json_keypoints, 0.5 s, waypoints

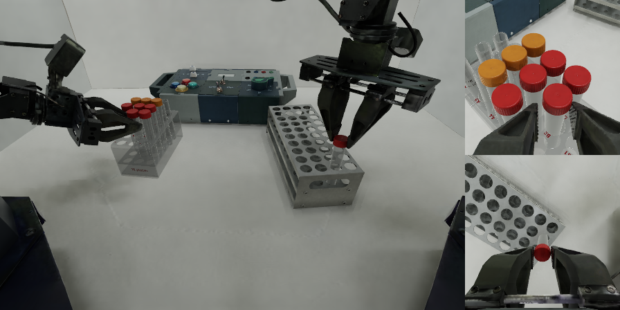R 174 -144 127, -1 -1 -100, -77 -64 2, 20. L 272 202 100, 53 -70 -47, -80 -60 0, 24. Camera -117 8 313, 80 2 -60, 1 -100 -2
{"right": {"points": [176.0, -143.1, 246.7, 189.7, -131.5, 126.4, 159.2, -156.9, 127.0]}, "left": {"points": [207.6, 286.4, 156.8, 254.2, 189.0, 100.1, 289.0, 215.4, 100.2]}}

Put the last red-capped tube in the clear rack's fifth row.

{"right": {"points": [178.8, -141.1, 310.1, 189.8, -130.6, 190.3, 169.0, -147.9, 190.0]}, "left": {"points": [193.0, 305.1, 175.1, 240.8, 208.5, 118.3, 274.3, 234.4, 118.1]}}
